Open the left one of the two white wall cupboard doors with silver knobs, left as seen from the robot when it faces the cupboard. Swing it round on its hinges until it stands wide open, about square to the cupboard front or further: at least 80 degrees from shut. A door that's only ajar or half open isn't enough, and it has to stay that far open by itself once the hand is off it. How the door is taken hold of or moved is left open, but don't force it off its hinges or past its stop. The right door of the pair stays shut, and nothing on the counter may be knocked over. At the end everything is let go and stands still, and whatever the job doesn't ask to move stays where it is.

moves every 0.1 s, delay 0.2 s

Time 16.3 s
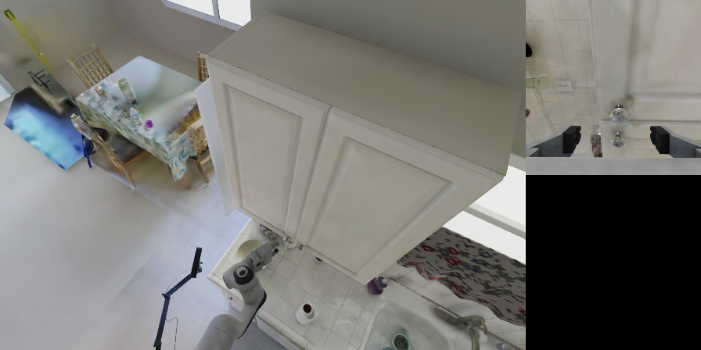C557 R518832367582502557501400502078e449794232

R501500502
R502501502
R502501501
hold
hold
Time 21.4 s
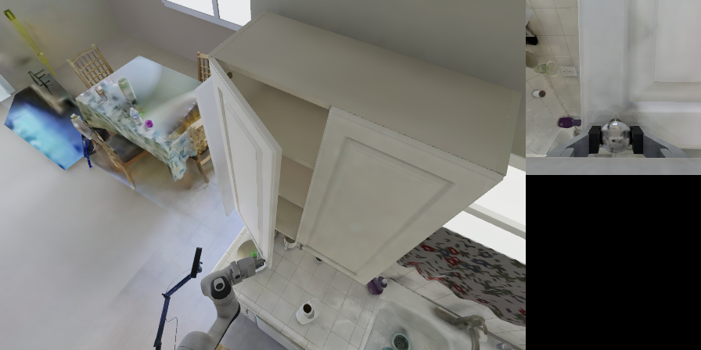C557 R499830347592501539501400501031e429797217

R443498491501502499500
R440498492501503499500
R448498495
R448498498500501499500
R448498501500501499500
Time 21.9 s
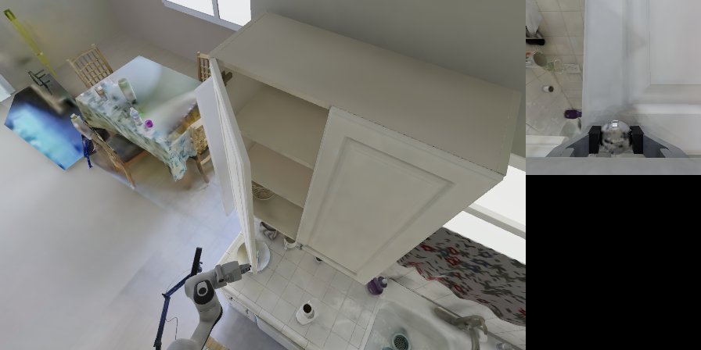C557 R483830342595501533501400500031e424799210

R446498502500503499500
R455498504
R454498506500502499500
R455498508500503500500
R453498509500505500500
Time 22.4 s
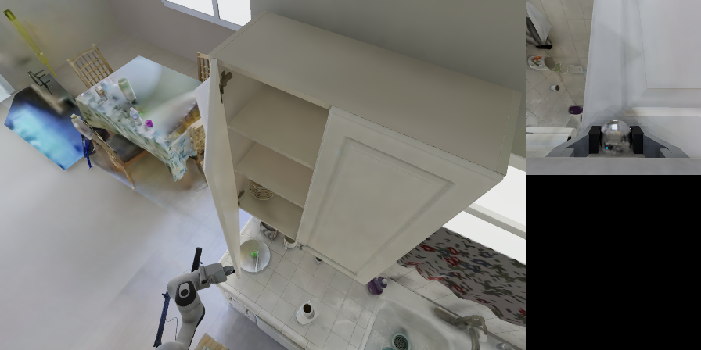C557 R465830339596500529500400500031e421801208

R463498509500504500500
R464498511500505500500
R465498513500506500500
R461498514500507500500
R469498513500506500500
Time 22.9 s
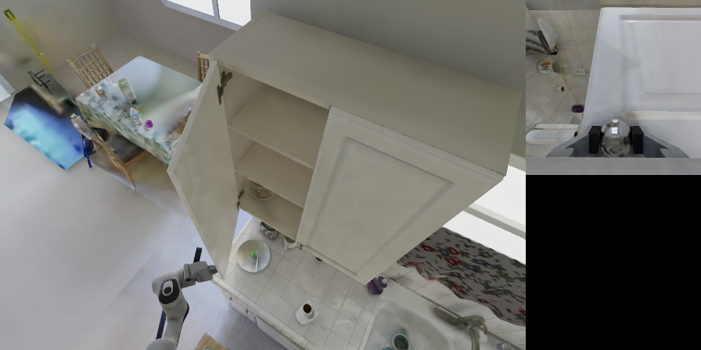C557 R448830341597500526500400500031e420801213

R468498515500506500500
R467498517500507500500
R462498519500507500500
R469498517500506500500
R471498518500506500500
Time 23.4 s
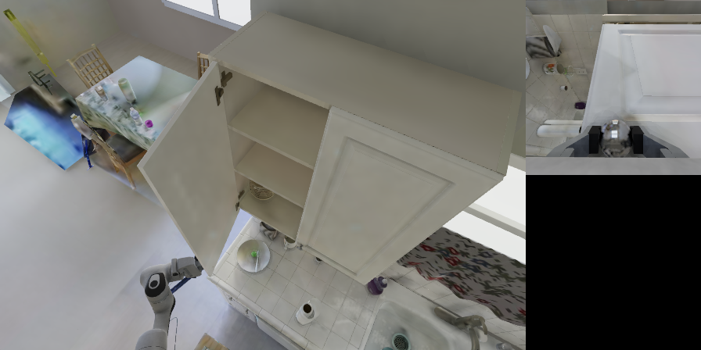C557 R434830345598500520500400500031e416802223

R474498517500507499500
R475498517500507499500
R477498516500506498500
R480498514500506498500
R484498512500505498500
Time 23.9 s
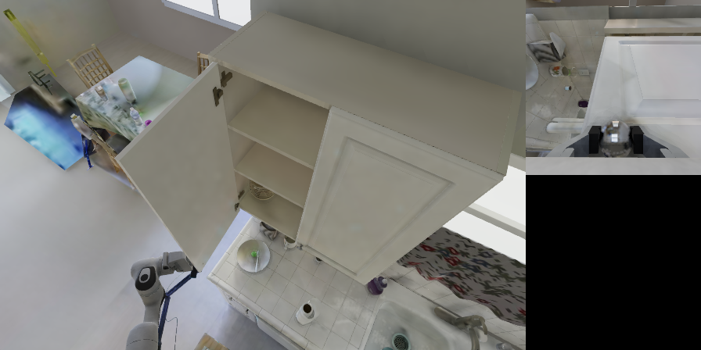C557 R423830350599502516502400500031e408808230

R487498510500505498500
R489498509500505498500
R492498506500505498500
R492498506500505498500
R492498507500504498500
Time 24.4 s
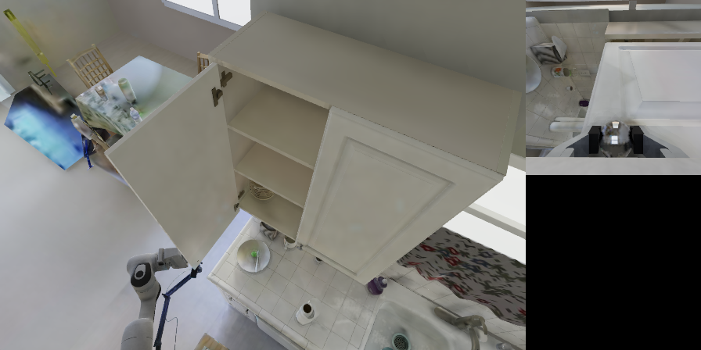C557 R418830354599502514502400500031e402814234

R491499507500504498500
R493499506500504497500
R495499504500504498500
R497499503500504498500
R498499502500504497500
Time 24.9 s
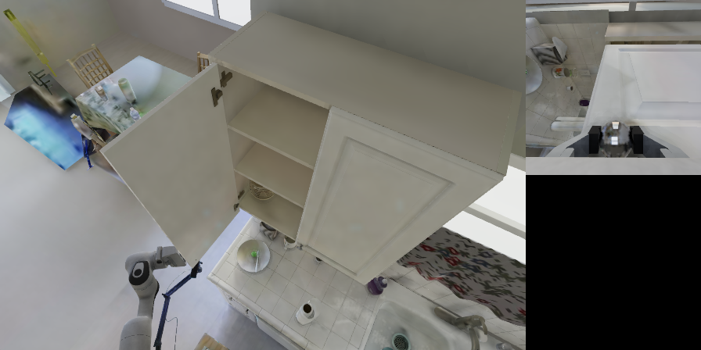C557 R416830355599502513502400500031e400816236

R498499502500503497500
R499499502500503497500
R499499502500503497500
R499499501500502497500
hold
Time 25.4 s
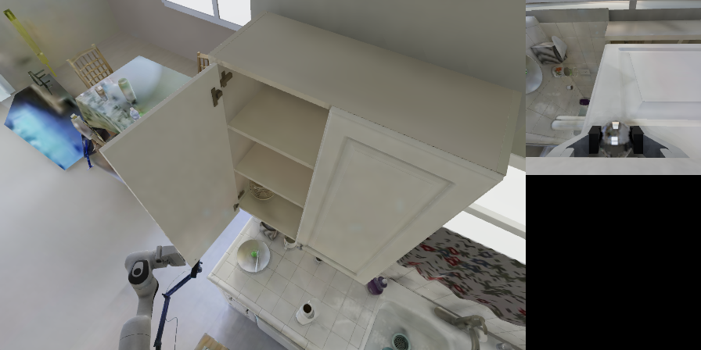C557 R416830356599502511502400500031e399817237

R499499500500500497540
R498499500500500498540
R484499496501500499536
R473502493501499500515
R467504491
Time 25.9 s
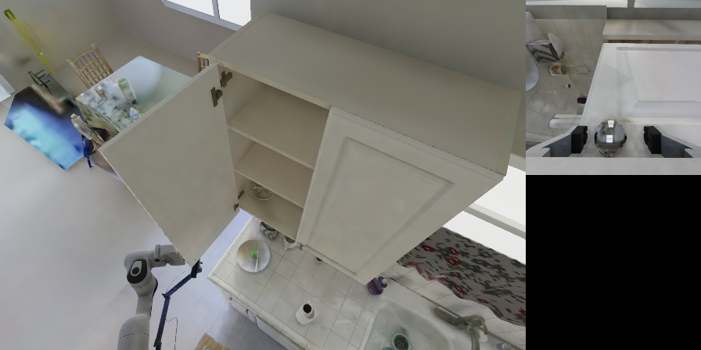C557 R414829356600499509499400500068e397820238

R469508492
R466500491
R463489490499500503500
R474491493499500504500
R486497498500500504500
